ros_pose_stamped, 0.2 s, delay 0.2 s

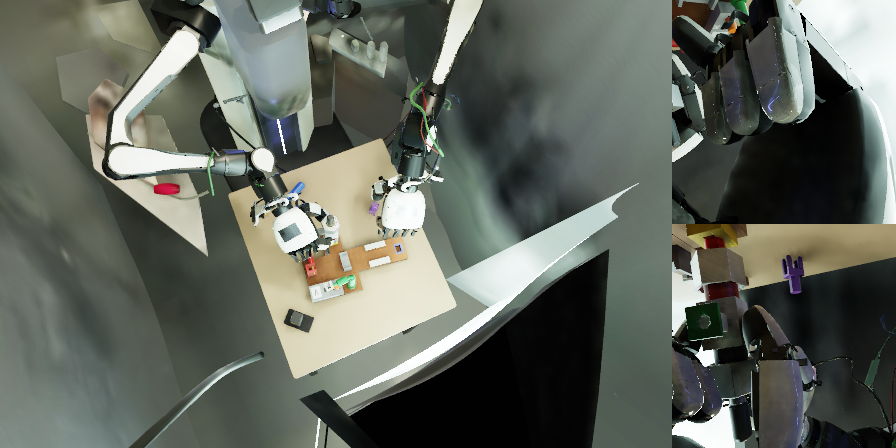R 408 -12 93, 23 91 -34, -97 25 2, 31, tips 43 101 66, 46 45 72, 22 75 5, 35 74 -9, 46 75 -28. L 410 116 126, -38 -69 -62, 92 -28 -26, 35, tips 38 -104 73, 39 -44 75, 22 -73 14, 36 -74 -2, 51 -73 -16. Camera 766 -135 1452, -26 10 -96, 37 93 0
right_pose: {position: {x: 0.4077, y: -0.0118, z: 0.0933}, orientation: {x: -0.496, y: 0.650, z: 0.360, w: 0.449}}
right_gripper: {position: 0.0308}
right_thumb: {thumb_x: 0.0433, thumb_y: 0.1013, thumb_z: 0.0659}
right_index: {index_x: 0.0458, index_y: 0.0447, index_z: 0.0722}
right_middle: {middle_x: 0.0218, middle_y: 0.0746, middle_z: 0.0052}
right_ring: {ring_x: 0.0351, ring_y: 0.0744, ring_z: -0.0088}
right_little: {little_x: 0.0462, little_y: 0.0746, little_z: -0.0281}
left_pose: {position: {x: 0.4104, y: 0.1158, z: 0.1263}, orientation: {x: 0.688, y: 0.579, z: -0.408, w: 0.155}}
left_gripper: {position: 0.0345}
left_thumb: {thumb_x: 0.0383, thumb_y: -0.1039, thumb_z: 0.0732}
left_index: {index_x: 0.0393, index_y: -0.0437, index_z: 0.0749}
left_middle: {middle_x: 0.0220, middle_y: -0.0732, middle_z: 0.0138}
left_ring: {ring_x: 0.0355, ring_y: -0.0740, ring_z: -0.0018}
left_little: {little_x: 0.0505, little_y: -0.0731, little_z: -0.0160}

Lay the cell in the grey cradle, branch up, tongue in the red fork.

right_pose: {position: {x: 0.4106, y: -0.0121, z: 0.0994}, orientation: {x: -0.501, y: 0.648, z: 0.389, w: 0.422}}
right_gripper: {position: 0.0155}
right_thumb: {thumb_x: 0.0433, thumb_y: 0.1014, thumb_z: 0.0659}
left_pose: {position: {x: 0.4104, y: 0.1158, z: 0.1263}, orientation: {x: 0.688, y: 0.579, z: -0.409, w: 0.156}}
left_gripper: {position: 0.0393}
left_thumb: {thumb_x: 0.0384, thumb_y: -0.1033, thumb_z: 0.0731}
left_index: {index_x: 0.0393, index_y: -0.0439, index_z: 0.0748}
